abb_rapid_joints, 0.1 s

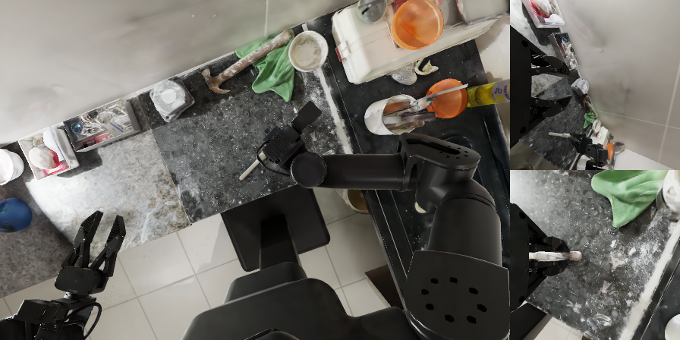R joints -25 -42 75 -114 -130 -44 -73, 271 -145 13, 0 1 -100, -90 -44 0, 13. L joints 50 126 -49 -124 25 -72 59, 244 297 290, 75 -48 -45, -53 -85 1, 43. Camera 286 -99 880, -9 6 -99, -34 -94 -3
T_ROB_R: MoveAbsJ [-25.3,-42.3,75.3,-114.1,-130.4,-43.8,-73.2], vmax, fine, tool0;
T_ROB_R: g_MoveTo 13.5;
T_ROB_L: MoveAbsJ [50.0,126.5,-48.7,-123.8,25.4,-72.1,58.5], vmax, fine, tool0;
T_ROB_L: g_MoveTo 43.2;

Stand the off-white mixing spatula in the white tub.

T_ROB_R: MoveAbsJ [-25.6,-43.1,75.3,-116.1,-130.1,-44.7,-74.7], vmax, fine, tool0;
T_ROB_R: g_MoveTo 0.0;
T_ROB_L: g_MoveTo 43.4;
